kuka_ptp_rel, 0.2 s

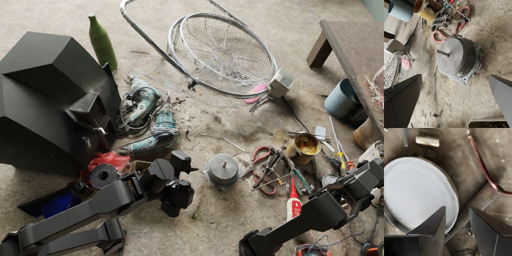R joints -56 113 82 -53 -4 89, 224 -550 45, 11 -5 -99, -56 82 -10, 24. L joints -57 51 46 -30 0 60, 164 -19 219, 45 -68 -58, -70 14 -70, 69. Camera -85 -18 898, 54 2 -84, 7 -100 3

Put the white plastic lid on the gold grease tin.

R: PTP_REL {A1 -0.07, A2 0.70, A3 -0.63, A4 1.24, A5 -0.04, A6 -0.04}
R: GRIP(21.0)
L: GRIP(70.0)
